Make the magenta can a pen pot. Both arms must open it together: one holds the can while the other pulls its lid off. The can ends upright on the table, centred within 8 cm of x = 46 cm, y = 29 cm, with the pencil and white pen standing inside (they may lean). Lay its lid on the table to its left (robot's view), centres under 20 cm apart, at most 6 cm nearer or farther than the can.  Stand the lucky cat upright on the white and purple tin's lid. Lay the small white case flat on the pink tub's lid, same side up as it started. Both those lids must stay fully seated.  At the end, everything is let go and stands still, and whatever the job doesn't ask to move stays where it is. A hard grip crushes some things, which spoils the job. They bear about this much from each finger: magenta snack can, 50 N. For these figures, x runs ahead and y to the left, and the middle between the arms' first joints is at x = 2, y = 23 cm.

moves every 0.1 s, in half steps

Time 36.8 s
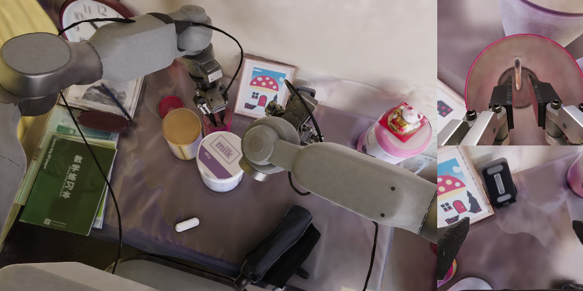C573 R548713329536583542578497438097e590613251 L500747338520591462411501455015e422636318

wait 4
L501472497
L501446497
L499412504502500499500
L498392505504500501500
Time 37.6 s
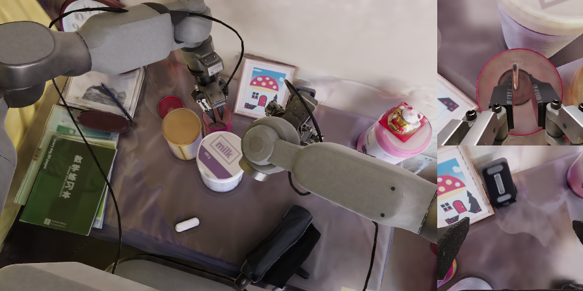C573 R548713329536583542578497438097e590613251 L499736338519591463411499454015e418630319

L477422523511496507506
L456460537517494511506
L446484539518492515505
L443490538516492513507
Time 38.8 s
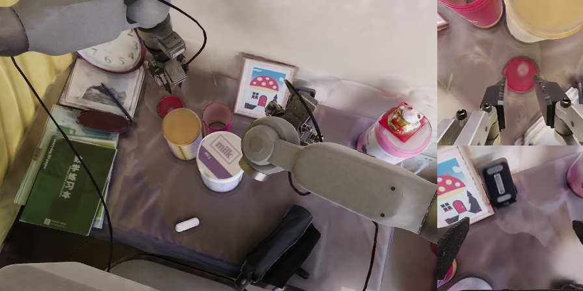C573 R548713329536583542578497438097e590613251 L468731357507599485418497442026e399616319

L427516527
L457510516503498501500
L454514515502496499500
L443516514
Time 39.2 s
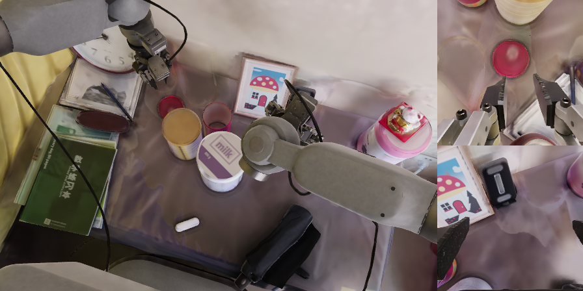C573 R548713329536583542578497438097e590613251 L458733361507599487419498441026e393616318

L425522521500496500500
L454514515
L455516512
L444518516499498498500
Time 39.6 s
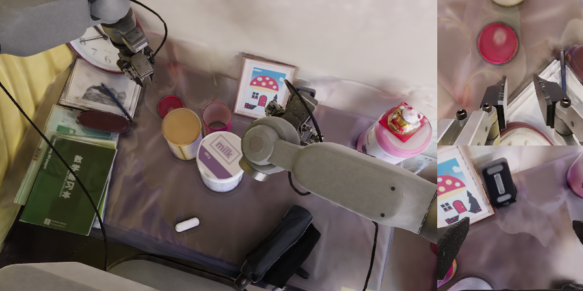C573 R548713329536583542578497438097e590613251 L448736364508599487420499440026e389617316

L423524522
L450516514
L454516513
L444518516499498498500
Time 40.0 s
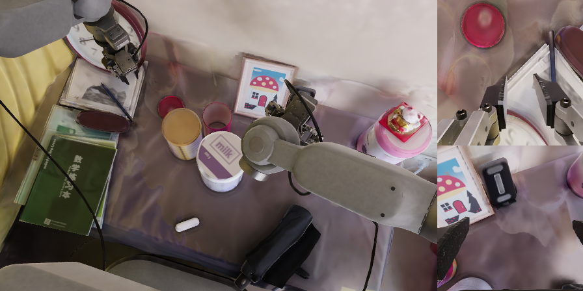C573 R548713329536583542578497438097e590613251 L437739368509599487421499439026e386619315

L424524519
L449516512
L454516513500498500500e484520491
L442518517499498498500e483524489
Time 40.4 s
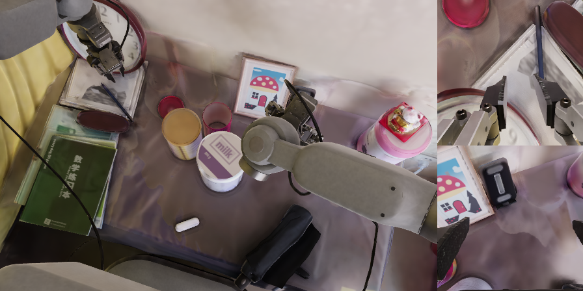C573 R548713329536583542578497438097e590613251 L427743371509599487421499438026e383622314

L427522520499494498500
L452514515
L464520511
L467526510
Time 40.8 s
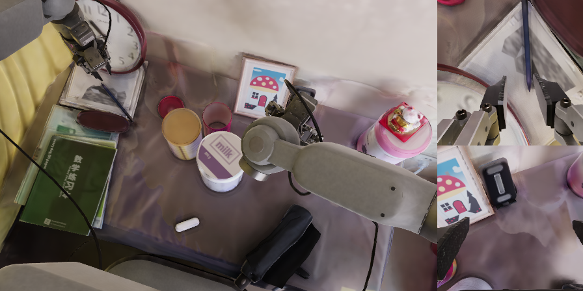C573 R548713329536583542578497438097e590613251 L417747374510599487423500437026e382626313

L460530508499498498500
L469524507
L476518504
L491516503
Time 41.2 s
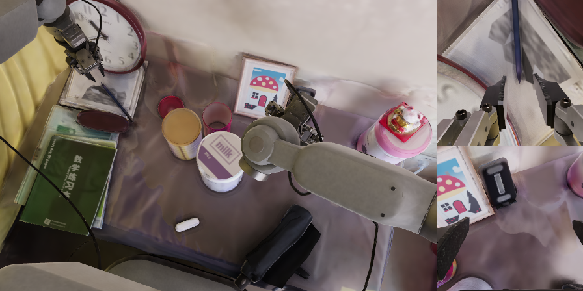C573 R548713329536583542578497438097e590613251 L411751375511599487423500436026e383629312

L496518499
L499518498
L499516498
L499516498e502520495
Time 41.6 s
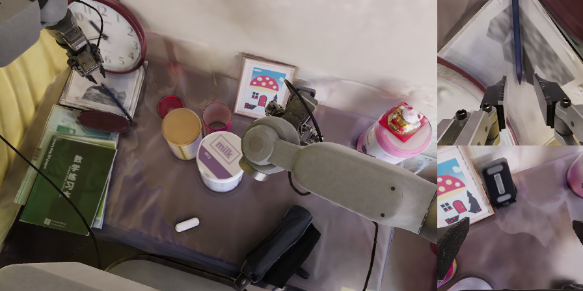C573 R548713329536583542578497438097e590613251 L411754376511599487423500436026e385631312

L497516497e501520496
L501514497
L500506500
hold
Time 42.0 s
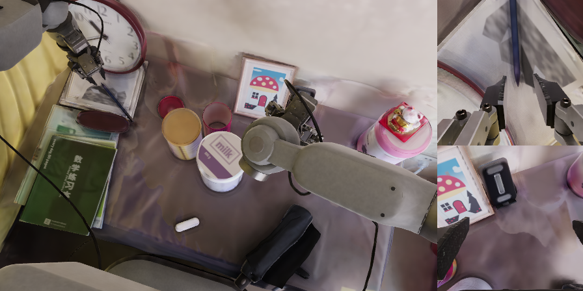C573 R548713329536583542578497438097e590613251 L411757375511599487423500436026e385634312

hold
hold
L508514497
L511526494
L509532490
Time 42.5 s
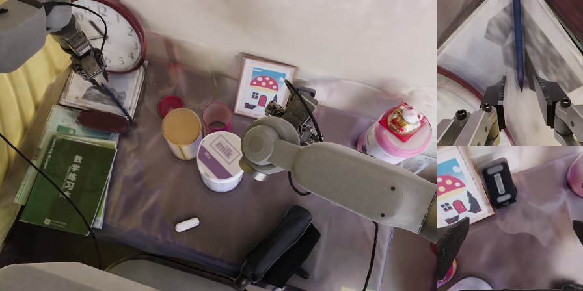C573 R548713329536583542578497438097e590613251 L412760375512598487423501436026e387636312

L504532492
L501530496
L501528496
L497516497500498500474
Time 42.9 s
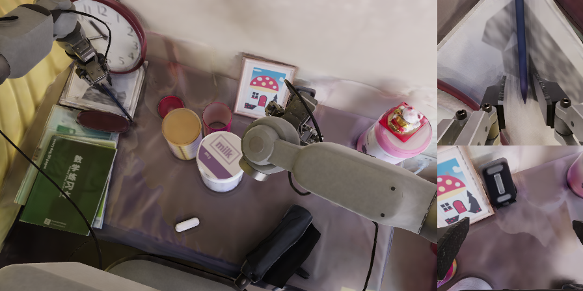C573 R548713329536583542578497438097e590613251 L413765374512598487423501436021e390639312

L495506498500498500474
L497502499500498500484
L497502499500500500493
L497502499498500501493
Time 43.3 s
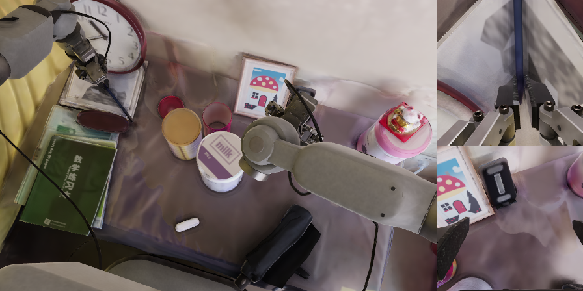C573 R548713329536583542578497438097e590613251 L413765374512598487424501436007e389639312

L497502499498500501493
L499480498
L499460498
L501446504
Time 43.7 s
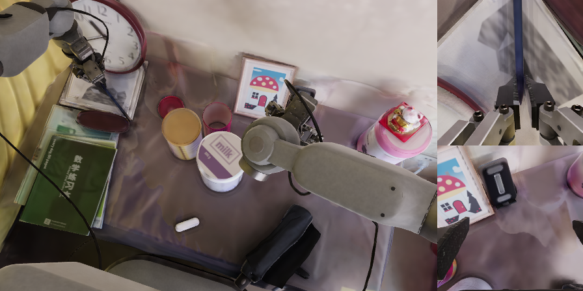C573 R548713329536583542578497438097e590613251 L412761373511598486424500435007e387637312

L507446506
L508466504
L508484504e488498496
L505496502e494506496
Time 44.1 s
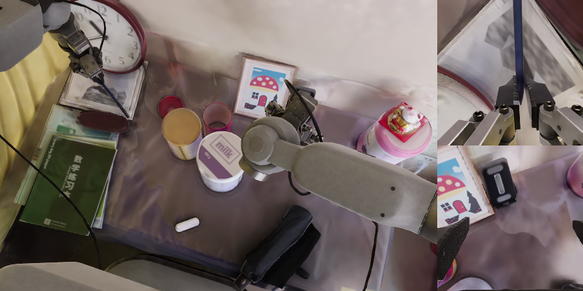C573 R548713329536583542578497438097e590613251 L412756374511598487423500436007e383633311

L504498501
hold
hold
hold
hold
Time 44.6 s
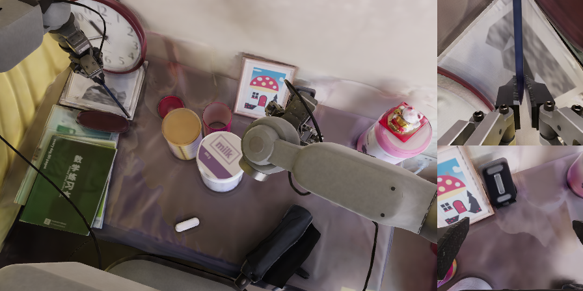C573 R548713329536583542578497438097e590613251 L413756374512598486424500436007e381633311

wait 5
L523466492511510494493
L544432482517520488493
L564410470519528482493
L574410464521530482493
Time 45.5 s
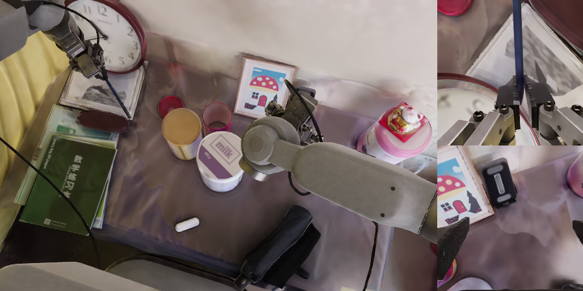C573 R548713329536583542578497438097e590613251 L420742371518598497416514447007e369624306

L572412465521530482493
L571414468521530482493
L567420469522530484493e448484457
L563422468522530484493e454490457
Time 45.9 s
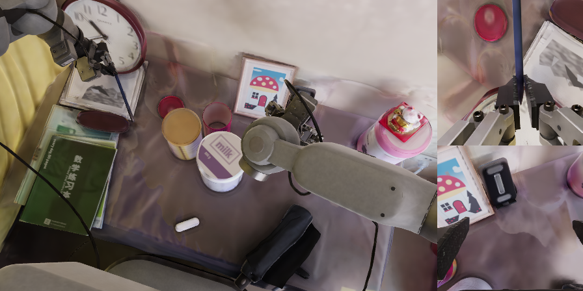C573 R548713329536583542578497438097e590613251 L432725366530595508410531469007e358618297

L565428468521532482493
L559432470521532482493
L556436473522530484493
L554440474520530484493
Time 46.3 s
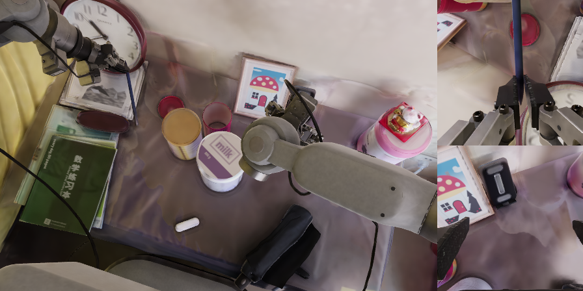C573 R548713329536583542578497438097e590613251 L444712361543589514410544496007e351616291

L554444472520532484493
L549446476520530484493
L549452476520530484493
L547456477520530486493
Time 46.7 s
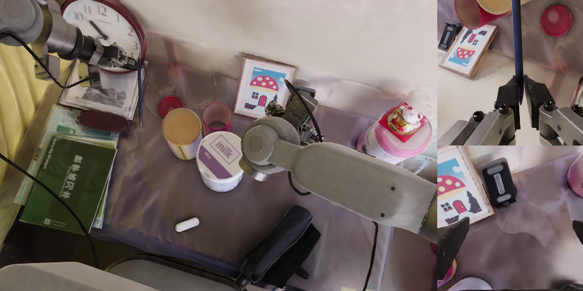C573 R548713329536583542578497438097e590613251 L454701358556581516418552523007e348616287

L544462475519530487493
L542466476518532485493
L540472477517532488493
L537476478517530488493
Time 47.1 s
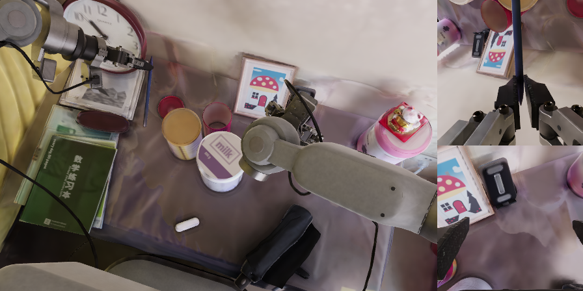C573 R548713329536583542578497438097e590613251 L462694354567573513431554548007e347616286

L539478479519532487493e505488507
L537484480519532487493e509486512
L532488484517530489493
L531490486517530489493
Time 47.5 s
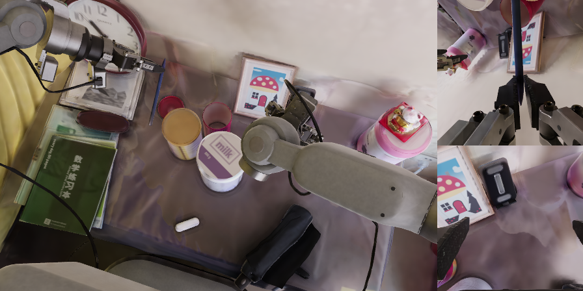C573 R548713329536583542578497438097e590613251 L470689350576565506450551570007e349614288

L534492488517532489493
L531498486517532489493
L529500487517530489493
L529502485517530489493
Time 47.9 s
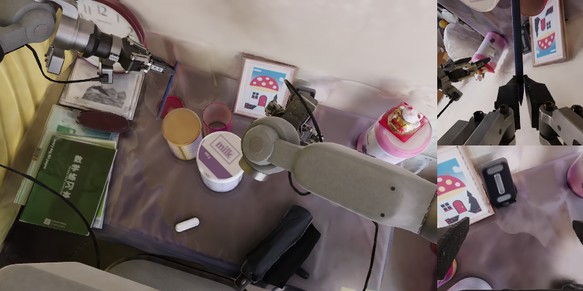C573 R548713329536583542578497438097e590613251 L477687348581558496473543586007e353615292

L531502485517532489493e528494530
L531504485516532490493e531496531
L530502489518532491494
L530500489519532489493
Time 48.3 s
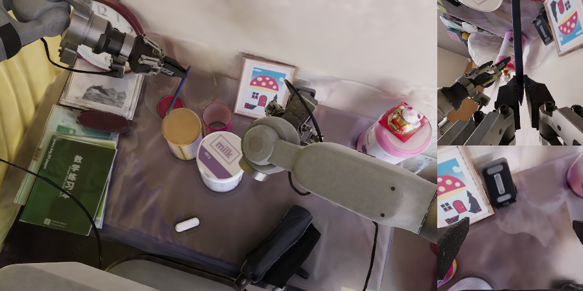C573 R548713329536583542578497438097e590613251 L483686345583553484498531595007e359615298

L531504486517532489493
L531508486516532492493
L533510486518532491493
L533512486517532489493
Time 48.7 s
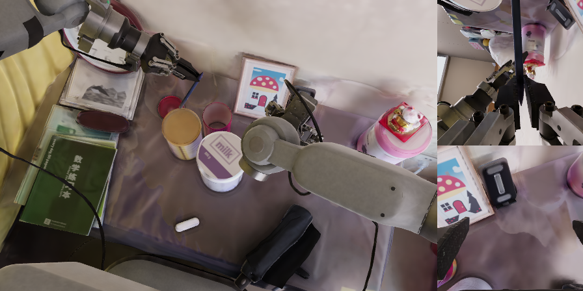C573 R548713329536583542578497438097e590613251 L490686342582550471523517596007e367616305

L537516484516532490493
L539518486516532492493
L545532484517530494493
L550548484515528495493
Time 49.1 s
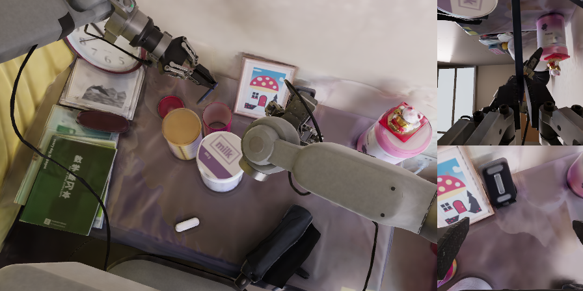C573 R548713329536583542578497438097e590613251 L499690339577549459545503589007e378619312

L537544484508522497494
L519554493504512499493
L510570498504508501493
L506574493501506502493
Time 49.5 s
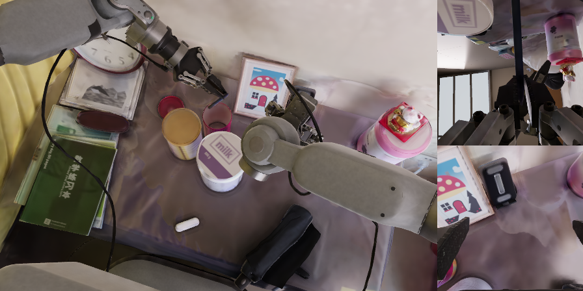C573 R548713329536583542578497438097e590613251 L504701338574550454554498584007e388625315

L504572492e523542500
L497576497
L498568494
L499568496
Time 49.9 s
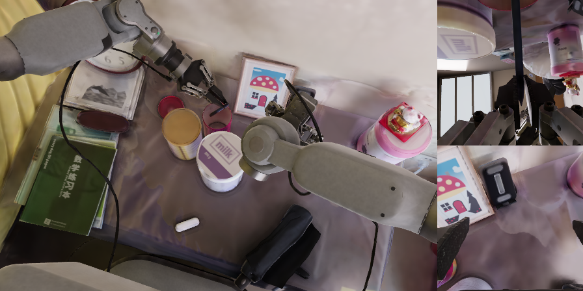C573 R548713329536583542578497438097e590613251 L504714338573550454554498584007e393632315

L499574496
L496574495
L497562497
L497550497
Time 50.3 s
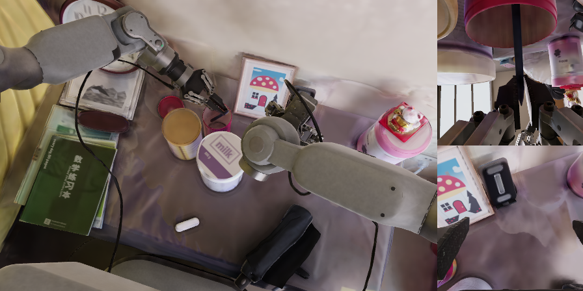C573 R548713329536583542578497438097e590613251 L505726338573550454554498584007e397639315

L496542495
L495536493
L495526493
L495522493
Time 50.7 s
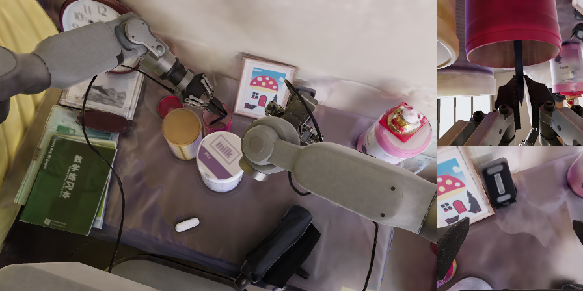C573 R548713329536583542578497438097e590613251 L504731338573550454554499584007e400642314

L498522494e504522492
L497522492e504522492
L502518495
L501518496
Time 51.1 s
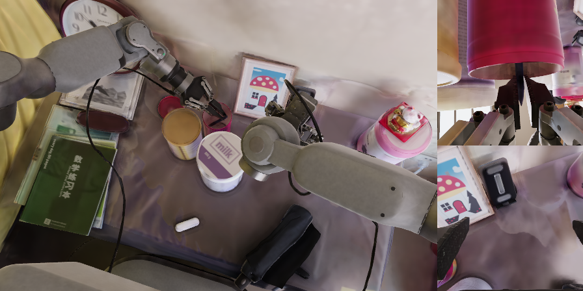C573 R548713329536583542578497438097e590613251 L504734338573550454554499584007e401645313

L500514494
L498508494500500500514
L501506496500500500508
L500504494500502500506
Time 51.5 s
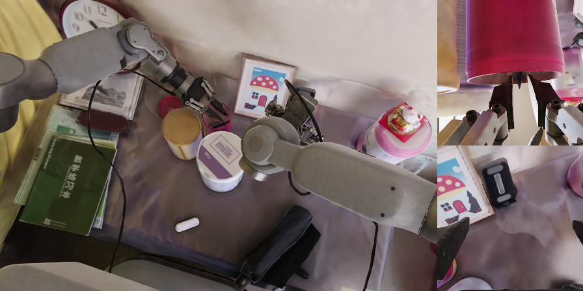C573 R548713329536583542578497438097e590613251 L504735338573550454554499584015e402646313

L498504494
L498504494
L498504494
L500504494
L501502496
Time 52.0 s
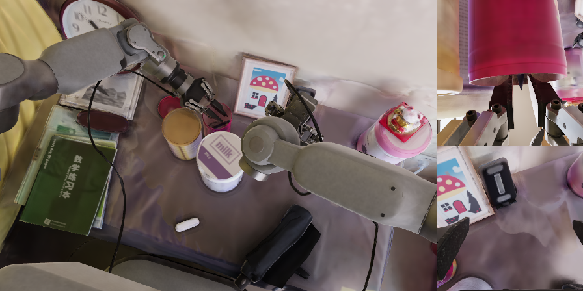C573 R548713329536583542578497438097e591613250 L504736337573550454554499584015e401645313

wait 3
R530500495507502495500 L499476498
R560500491514502491500 L499450496
R550504484506502493500 L499456504
R546504485506502493500 L485462512500500500507
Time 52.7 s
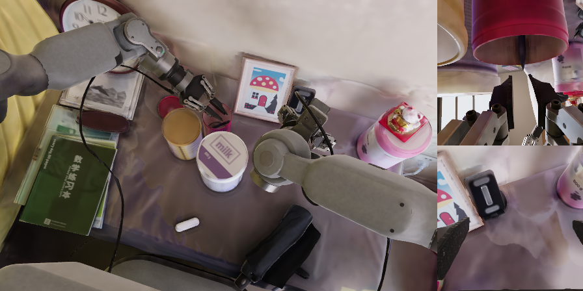C573 R557712328540578547578498437097e594613245 L503730336572550453555499584016e397642314

R560498491514502491500 L469462515500498500507
R574504481513504489500 L462454524502498499506
R570506481513502489494 L454462525501498497517
R568506482513502489494 L445468531501498497515
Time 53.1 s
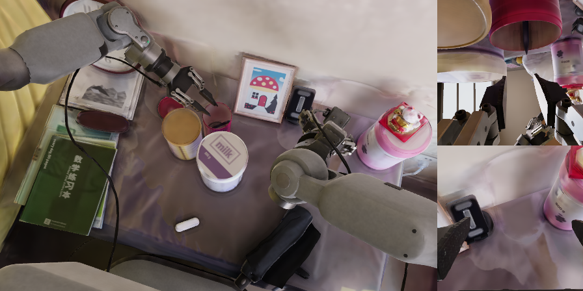C573 R571711327547569555577499436094e597613238 L495723339573550453555499584030e392638313

R569508479511502490500 L434476535500498500510
R543506484506502493500 L459480528
R545506484508502493500 L460480530502498499515
R560500489514502491500 L447476530502500499515
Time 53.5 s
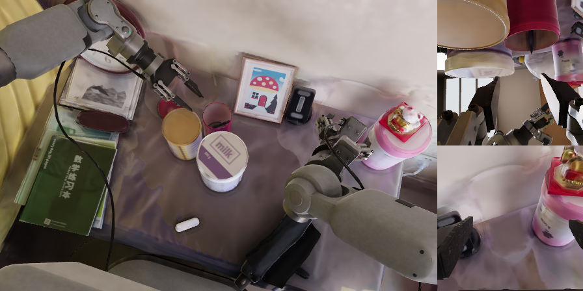C573 R581711325551561561576500436092e600614231 L485720343572550452556500583044e387636312

R575510477511504490500 L432476542502496499511
R548506485506504493500e511522460 L458482530
R548506485508504493495e511526455 L468486524502496499510
R554502491512502491495 L471482519502500499509
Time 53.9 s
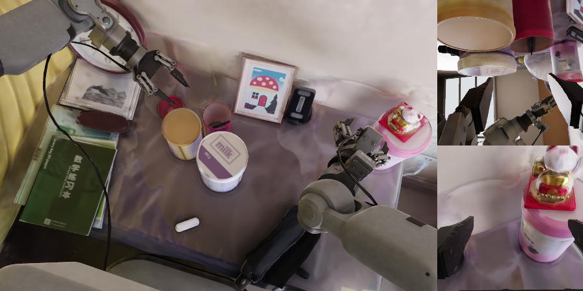C573 R592711323555553564576500435089e602617223 L476717347572550452555500583056e384635311

R562508484510504492500 L466484523502498499506
R551504488508502493500 L474486522
R530504489e504516471 L485490516
R524504491503502497500e504520469 L493492511
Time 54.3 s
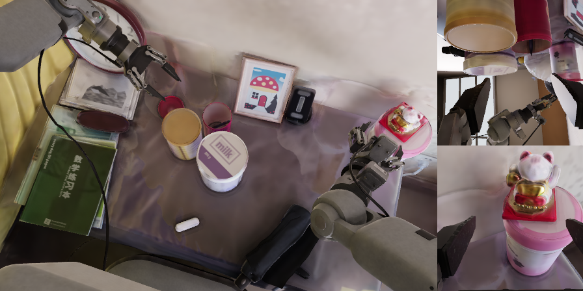C573 R600712321558547566575500434087e603619218 L471716349573550453555499584059e383634311

R523502494506502498500 L499492509
R527502492 L498494507
R524500496503502497500 L500494506
R522500496 L500494506
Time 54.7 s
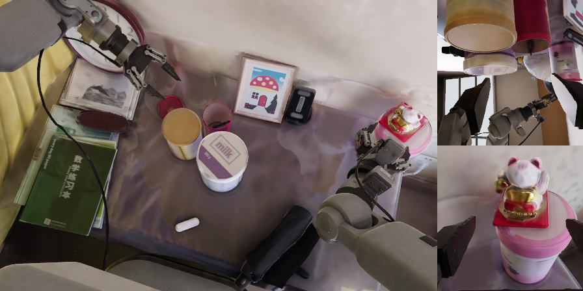C573 R604711321559544567575501433087e604621215 L471716349573550453555499584059e383634311

R517502494503500497500e501516480 L500494506
R519502493e502518476 L499496504
R520504491501502497500
R514500497
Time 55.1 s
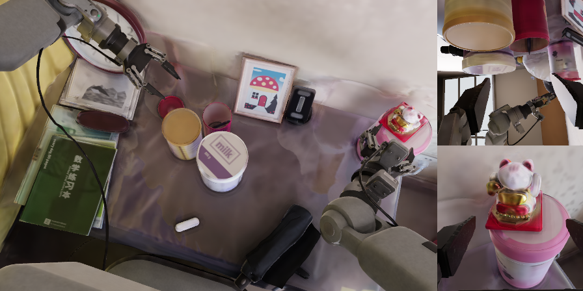C573 R606712320560542568575501434087e604623212 L471715350573550453554499584059e383634311

R508500497
R504500499
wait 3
R502502510502508499500
R501506521502514499500
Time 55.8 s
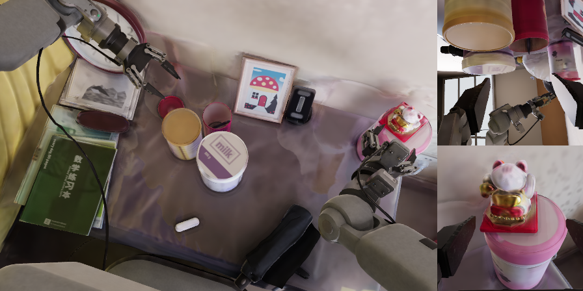C573 R607712320563542566572501430087e603624214 L471715350573550453554499584059e383634311

R513518540502506499500
R535526545e493530511
R536520523e496526495
R525516516
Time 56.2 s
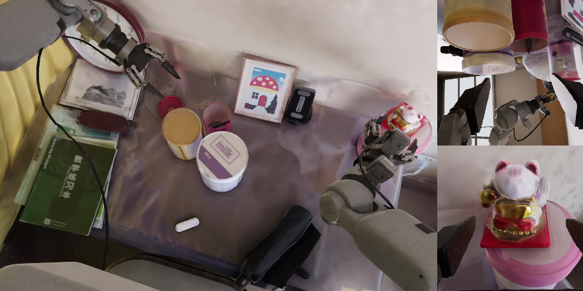C573 R612716327564541565571501429087e602629218 L471715350573550453554499584059e383634311

R521516522
R526516525
R525514523e496520501
R514510514e496520495
